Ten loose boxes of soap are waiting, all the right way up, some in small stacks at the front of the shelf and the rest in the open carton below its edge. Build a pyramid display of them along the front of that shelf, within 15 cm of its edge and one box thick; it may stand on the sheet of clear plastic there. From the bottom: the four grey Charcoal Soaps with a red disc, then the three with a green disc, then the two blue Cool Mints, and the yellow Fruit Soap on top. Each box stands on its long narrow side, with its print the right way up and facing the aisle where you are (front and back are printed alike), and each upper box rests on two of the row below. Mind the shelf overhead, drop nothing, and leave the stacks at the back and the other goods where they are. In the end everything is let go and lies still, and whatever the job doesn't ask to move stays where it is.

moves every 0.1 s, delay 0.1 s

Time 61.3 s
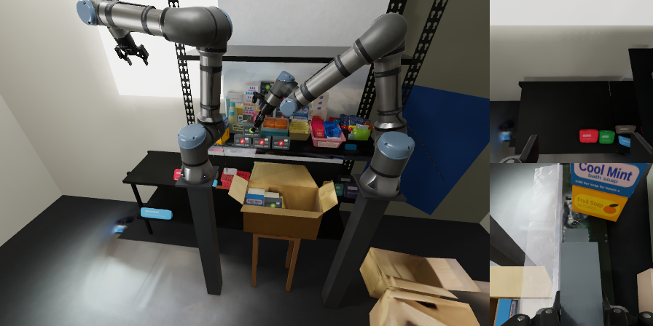C534 R504630524451587506512500599037 L357555558508588547599498488087

R501502499500500500523
R500501499500500500508
hold
hold
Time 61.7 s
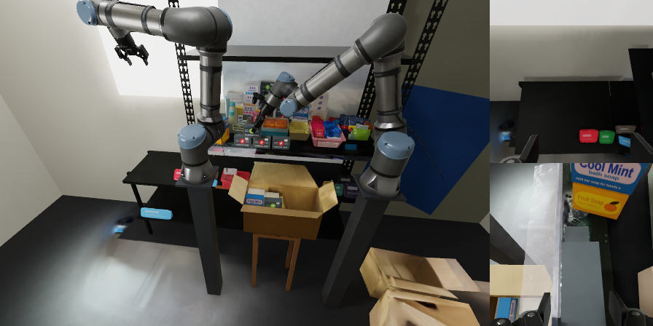C534 R505631524451587506512500599060 L357555558508588547599498488087

hold
R521495498
R542491495
R556487492
R563485490
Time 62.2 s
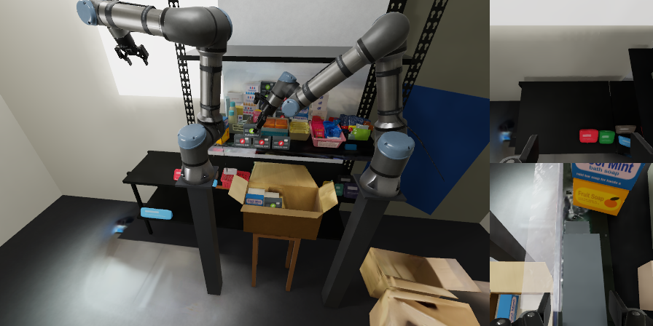C534 R509630524451587506512500599060 L357555558508588547599498488087

R551496473
R538506457501500502500
R531526434501499503500
R528542415501499504500
